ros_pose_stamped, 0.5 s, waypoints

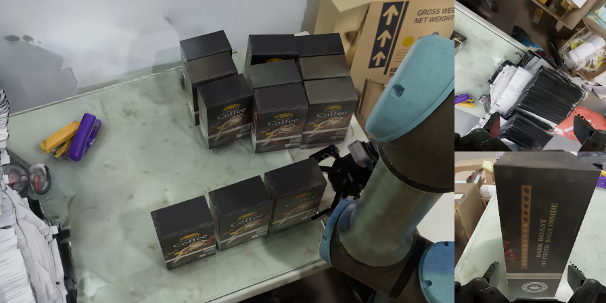R 282 -275 37, 49 68 -55, 82 -57 3, 84. L 374 271 428, 51 0 -86, -1 100 -1, 88. Camera 137 195 1007, 30 -41 -86, -81 -59 0
right_pose: {position: {x: 0.2817, y: -0.2746, z: 0.0372}, orientation: {x: -0.776, y: -0.415, z: -0.426, w: 0.209}}
right_gripper: {position: 0.0838}
left_pose: {position: {x: 0.3739, y: 0.2714, z: 0.4279}, orientation: {x: -0.006, y: 0.964, z: -0.003, w: 0.266}}
left_gripper: {position: 0.0875}

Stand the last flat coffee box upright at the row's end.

right_pose: {position: {x: 0.2714, y: -0.2898, z: 0.0568}, orientation: {x: -0.777, y: -0.415, z: -0.424, w: 0.209}}
right_gripper: {position: 0.0874}
left_gripper: {position: 0.0876}
